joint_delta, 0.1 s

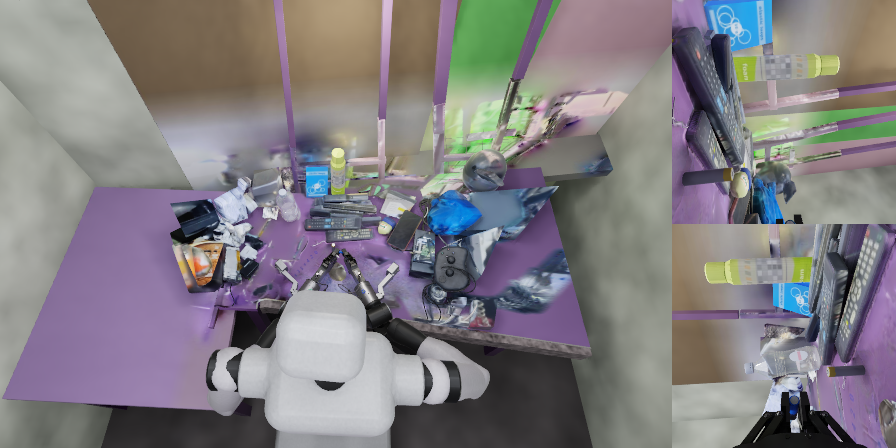R joints 9 34 -57 -96 126 -23 14, 465 -18 104, 87 48 -7, -8 0 -100, 9. L joints 6 16 30 -88 -98 2 -20, 466 9 104, 84 -54 7, -8 0 100, 9. Camera -127 -18 1342, 50 3 -87, 5 -100 0

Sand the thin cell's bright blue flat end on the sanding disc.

R500499499499499499500519 L499500500500499500500491
